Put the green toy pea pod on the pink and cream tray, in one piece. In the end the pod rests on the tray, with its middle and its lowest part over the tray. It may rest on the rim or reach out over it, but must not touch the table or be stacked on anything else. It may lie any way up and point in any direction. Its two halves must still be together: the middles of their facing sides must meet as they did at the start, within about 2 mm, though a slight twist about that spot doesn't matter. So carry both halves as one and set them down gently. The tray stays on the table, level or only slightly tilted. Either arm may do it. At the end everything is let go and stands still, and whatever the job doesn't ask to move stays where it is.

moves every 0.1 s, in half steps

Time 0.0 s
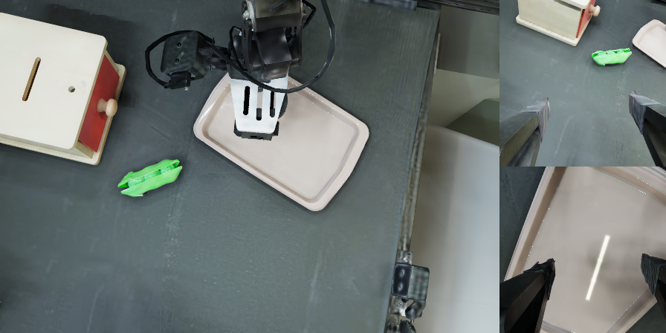C580 R499665301491599488506513599061 L447630227494545589596479517061

R489498494501496504500
R479496488504492508500
R475494485503492510500
R472488478501490511500
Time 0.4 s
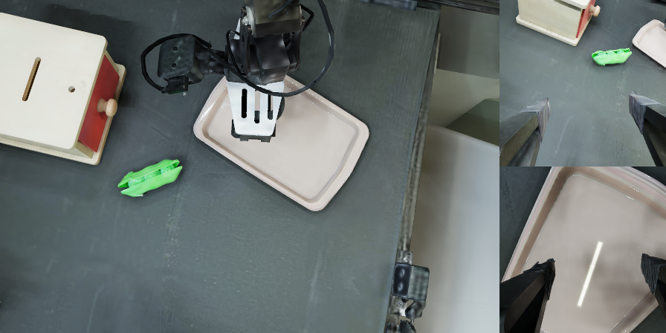C580 R497665301489599490503510599061 L447630227494545589596479517061

R467486474501490511500
R465484471500488513500
R464484471500488513500
R467484474501490511500
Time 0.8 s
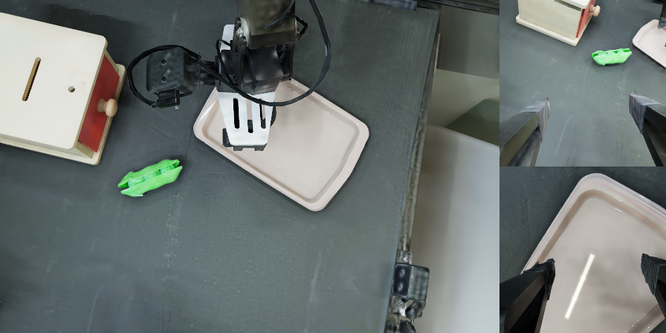C580 R492664299483598491495508600061 L447630227494545589596479517061

R467484474499490510500
R465484473498490512500
R464484471497490514500
R464484471499488515500
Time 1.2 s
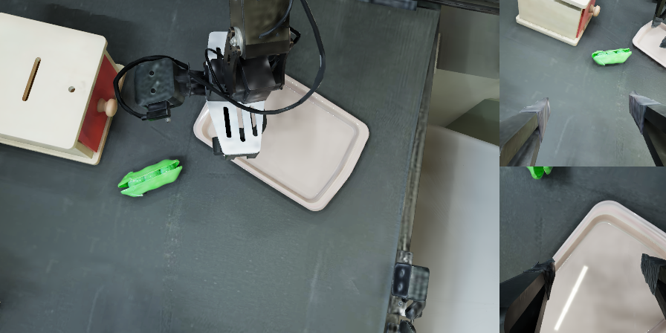C580 R487663296476597491487506599061 L447630227494545589596479517061

R467484472500490513500
R467484474498490512500
R465482471498490512500
R463482472497488514500
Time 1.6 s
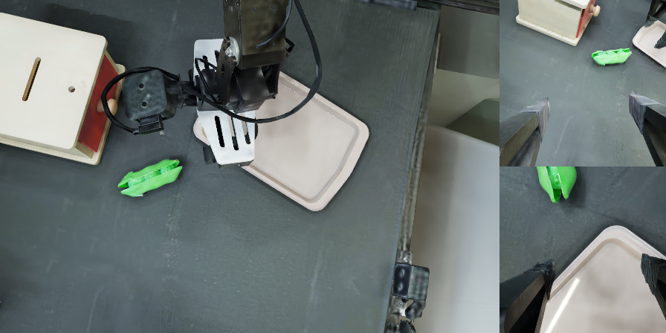C580 R483662293471595490481504598061 L447630227494545589596479517061

R461482472497488514500
R465484473498490512500
R465484471496490511500
R467482474496490511500
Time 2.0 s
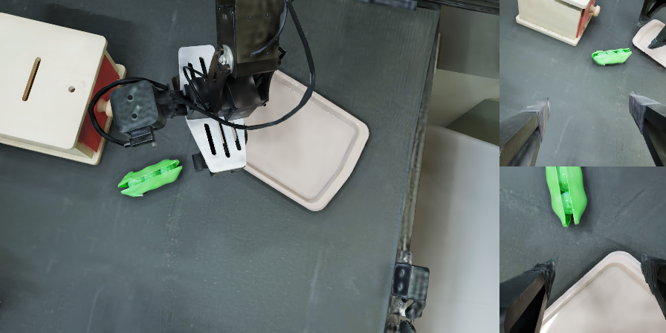C580 R478661291465593489474502597061 L447630227494545589596479517061

R467482474496490511500
R469482474496492511500
R470484475496492511500
R474484476497492509500
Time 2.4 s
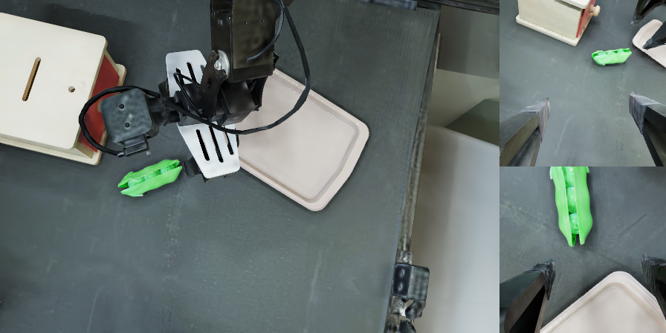C580 R473660289460591487468499595061 L447630227494545589596479517061

R478484478496494507500
R479484480496496505500
R479484480494496504500
R479486480496496505500
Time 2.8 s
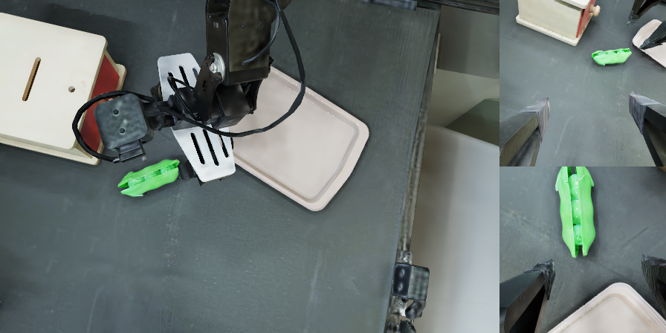C580 R471659287458590486465498594061 L447630227494545589596479517061

R479484480494498504500
R481486481496498505500
R481484481494498504500
R481484481496496505500
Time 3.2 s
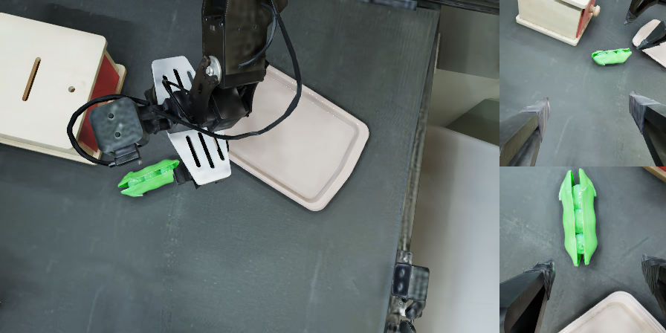C580 R469659286457589485464498593061 L447630227494545589596479517061

R481484481496496505500
R481484481494498504500
R481486483494498504500
R481484483494498504500
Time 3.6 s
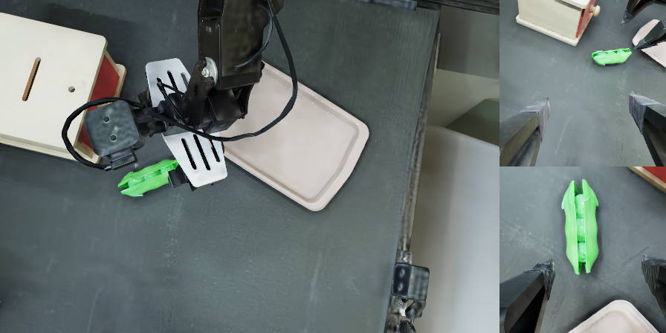C580 R467659285455588484462498592061 L447630227494545589596479517061

R481486481496498505500
R481484481496498505500
R483484482
R488484485
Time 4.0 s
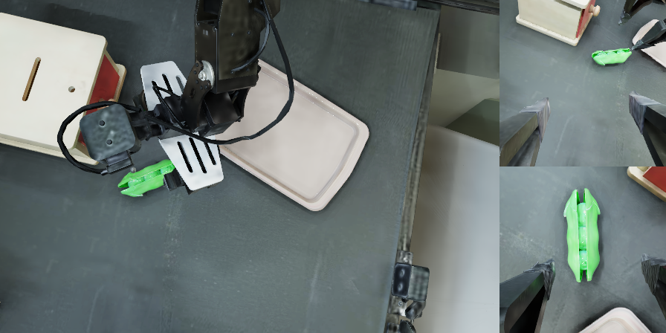C580 R466658284454587483461497592061 L447630227494545589596479517061

R489486488
R491486489
R491486489
R491486489
R492488491
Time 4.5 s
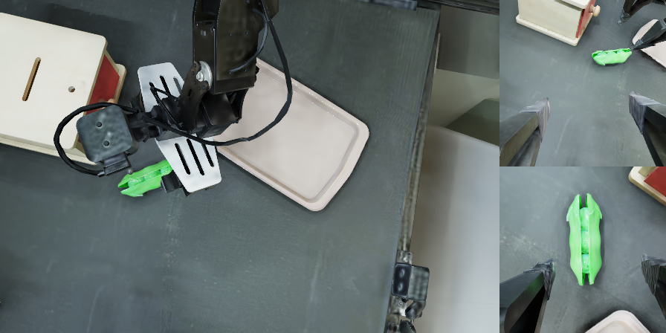C580 R465658283454587483461497592061 L447630227494545589596479517061

R494492494
R497494497
R499496497
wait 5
R500508494
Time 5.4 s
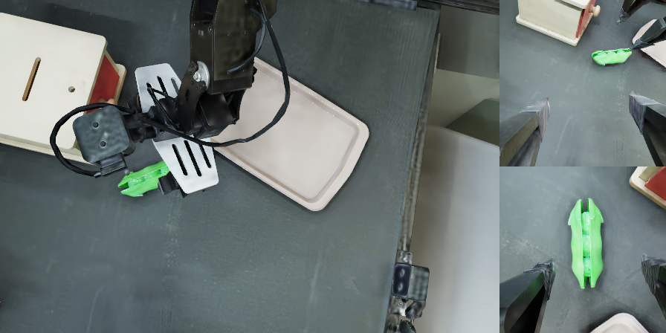C580 R465657282453587482461498592061 L447630227494545589596479517061

R497518490
R497528490
R496532492
R496532494
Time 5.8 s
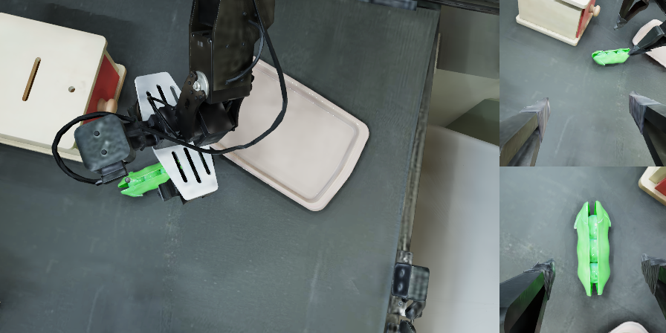C580 R464660281453586481460499592061 L447630227494545589596479517061

R495530496
R496528499
R496526499
R497526501
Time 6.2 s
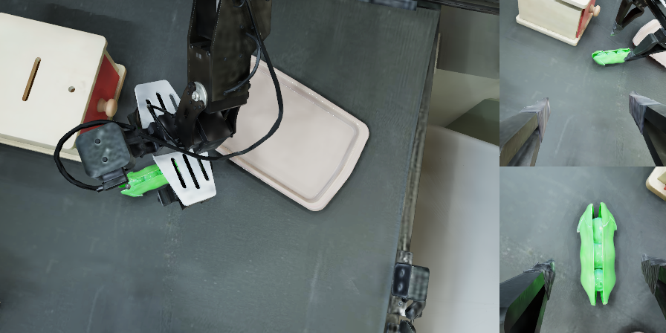C580 R463663280453586481460499592061 L447630227494545589596479517061

R497522501
R497522503
R499522504
R498522506
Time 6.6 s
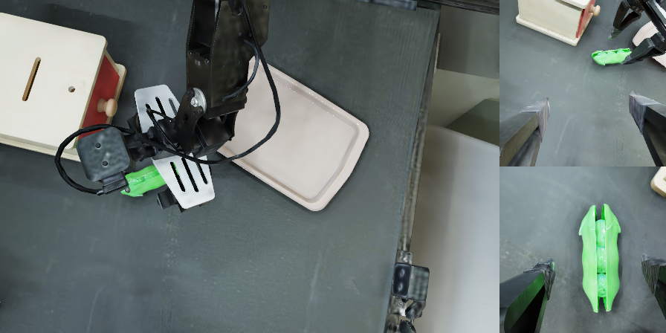C580 R463665279453586480460499592061 L447630227494545589596479517061

R496522505
R497524508
R497524508
R497522508
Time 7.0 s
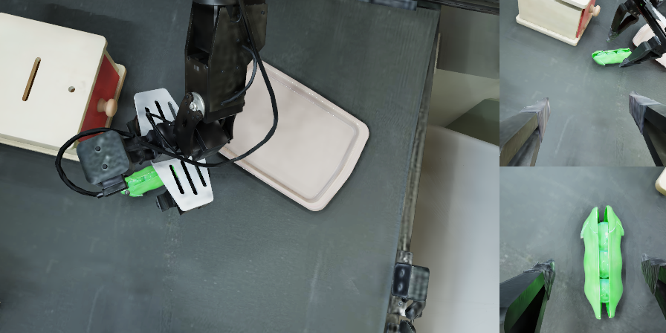C580 R462667278453586480460499592061 L447630227494545589596479517061

R497522508
R497524508
R499524508
R499524510
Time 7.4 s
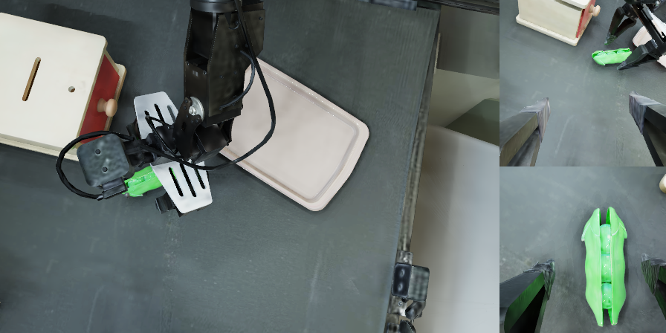C580 R462668278453586480460500592061 L447630227494545589596479517061

R499522510
R499518510504502499494
R500514513503504499494
R501512511503502499488
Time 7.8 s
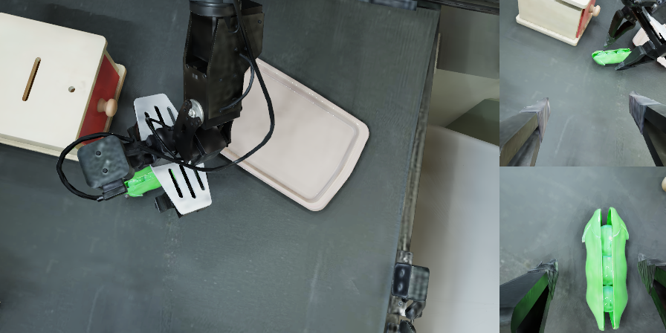C580 R462669278453586480460500592055 L447630227494545589596479517061

R501512511503502499488
R500512513504502499488
R500512513504502499488
R501510511503502499488
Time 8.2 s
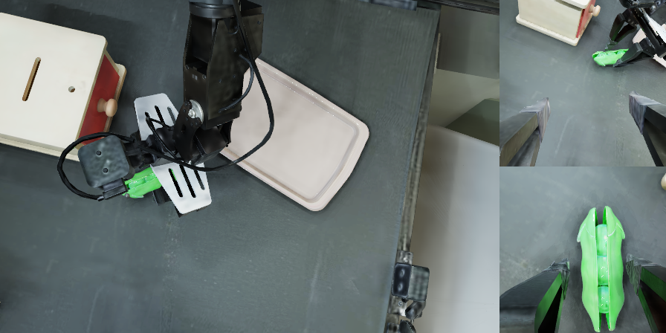C580 R462670278453586480460499592039 L447630227494545589596479517061

R502506507503502499488
R501504504503500499488
R499502502500500500488
R502502501500500500488
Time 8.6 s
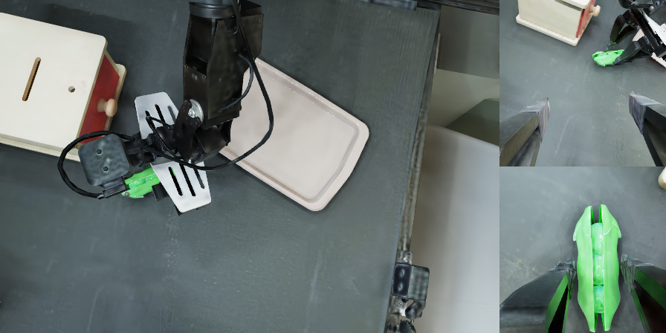C580 R462671279453586481461499592031 L447630227494545589596479517061

R502502501500500500494
R500502500500500500494
R500502500500500500494
R502500501500500500504
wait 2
R503490503
R505478504
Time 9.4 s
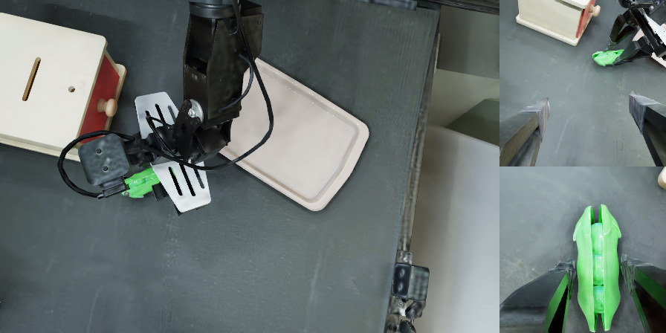C580 R462671279453587482462499592032 L447630227494545589596479517061

R509468503
R509466499
R510460495
R513456492
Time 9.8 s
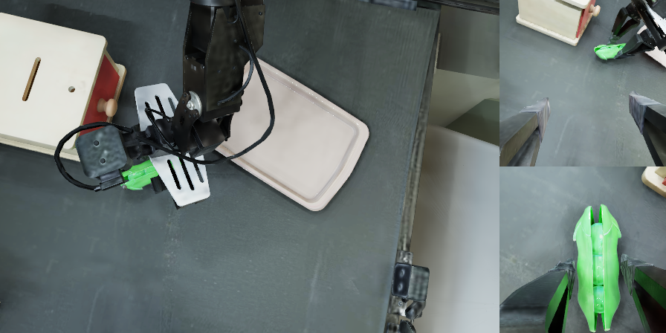C580 R462668281453587484463497593032 L447630227494545589596479517061

R513452492
R514450490
R515446488496496501500
R512458483494496500500
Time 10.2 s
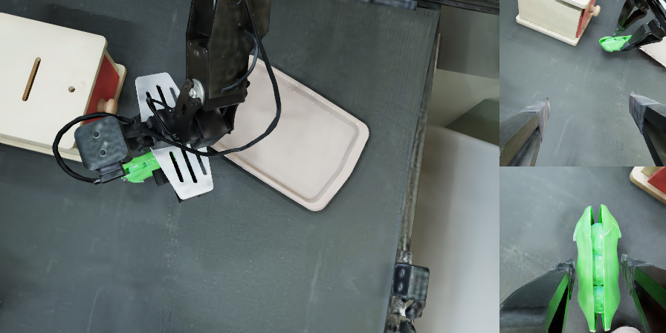C580 R463663283453587485463496593032 L447630227494545589596479517061

R511468480494496500500
R507476479493496502500
R506476481493496502500
R505476480493496502500
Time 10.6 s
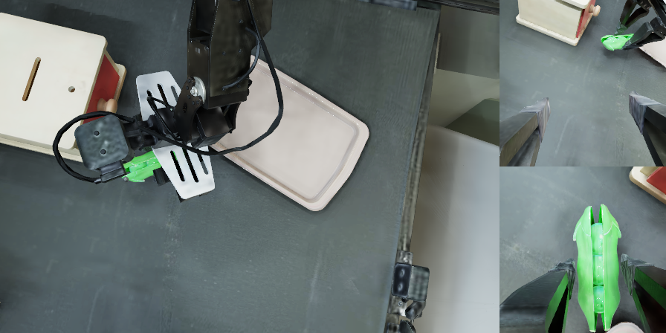C580 R464662283454587485463496593032 L447630227494545589596479517061

R505476480493496502500
R505482485496496501500
R503490491
R501494496
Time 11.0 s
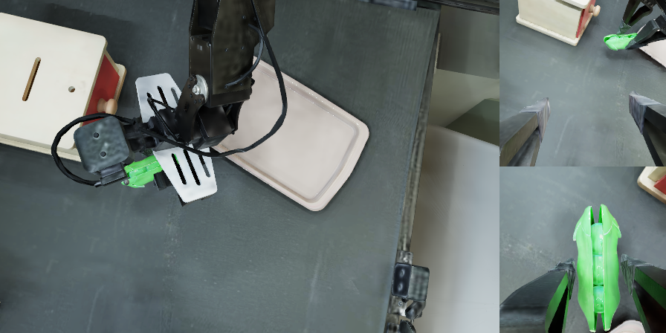C580 R464659281453587482462498592032 L447630227494545589596479517061

hold
hold
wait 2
R510502501
R539506505501506498500
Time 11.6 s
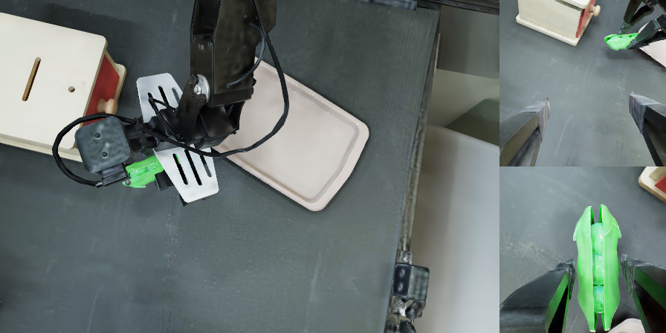C580 R466659281454587482462498592032 L447630227494545589596479517061

R578510512499514496500
R614512524502520494500
R635514538503522497500
R641516552504522499500
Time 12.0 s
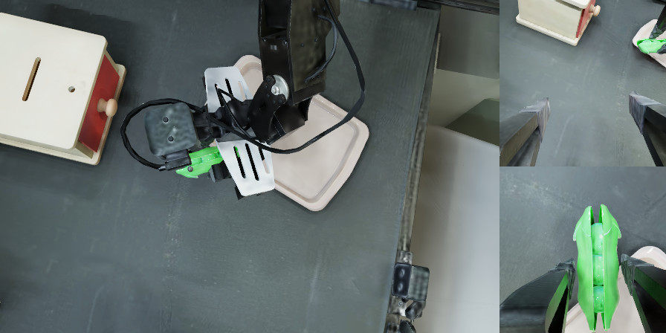C580 R482660284454588486472500596032 L447630227494545589596479517061

R632514566503522503500
R612512568504520506500
R584510565504518506500
R550510547504512506500
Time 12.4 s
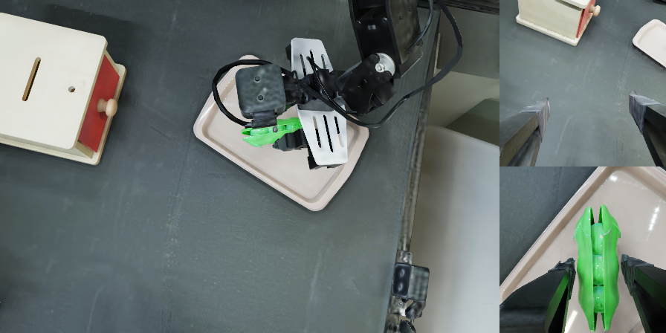C580 R505660295452587492484501599032 L447630227494545589596479517061

R519510525504508506500
R500510513503504503500
R496510507
R496508507
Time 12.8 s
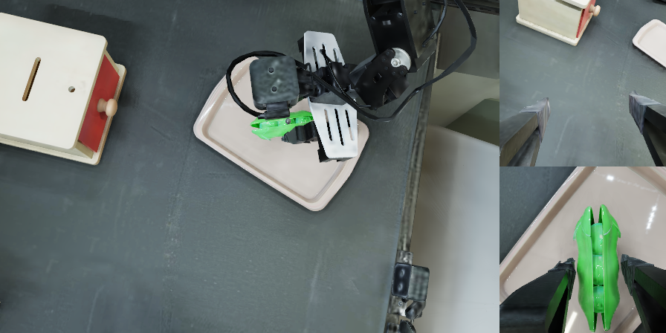C580 R507660296451587493485500599032 L447630227494545589596479517061

R494508506
R494508506
R494508506
R494508506
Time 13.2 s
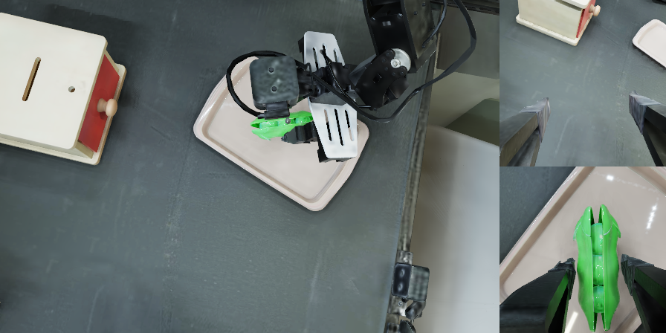C580 R507661296451587493486500599032 L447630227494545589596479517061

R494506506
R497504503
R497502503
hold
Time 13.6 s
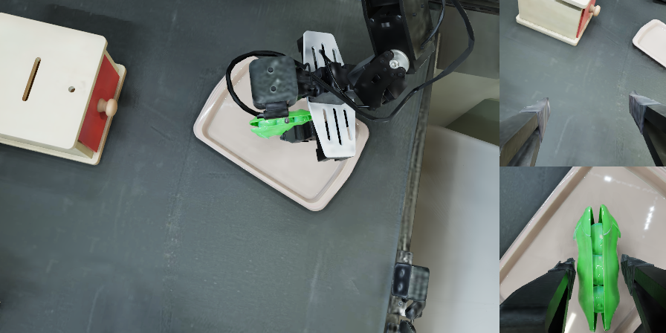C580 R506661297450586494486499599032 L447630227494545589596479517061

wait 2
R500506500
R500514500
R500518500
R500516500
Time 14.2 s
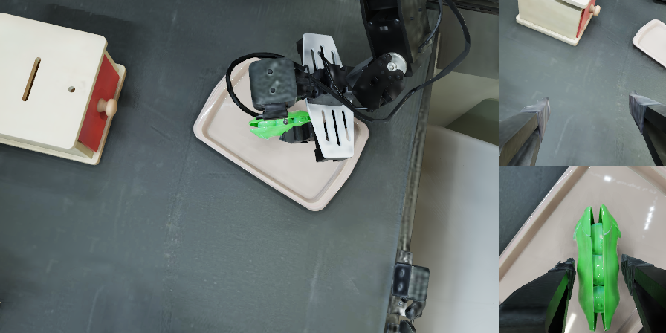C580 R506663297450586494487499599032 L447630227494545589596479517061

R501514498
R501512498
R501512498
R500512500
